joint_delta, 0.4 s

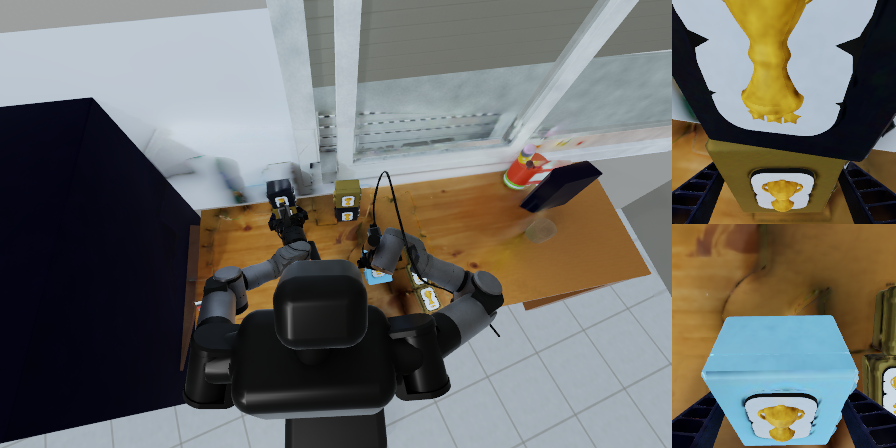R joints -37 -58 39 -129 -51 93 -34, 316 -204 123, 25 3 -97, 14 -99 0, 86. L joints -52 22 -71 -68 -24 72 -18, 572 139 91, 91 26 -32, 28 -96 0, 90. Camera -36 -50 1242, 42 -1 -91, -5 -100 -1

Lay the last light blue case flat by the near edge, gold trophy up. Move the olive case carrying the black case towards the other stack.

R419562559558351601551485 L499501500498497501499481
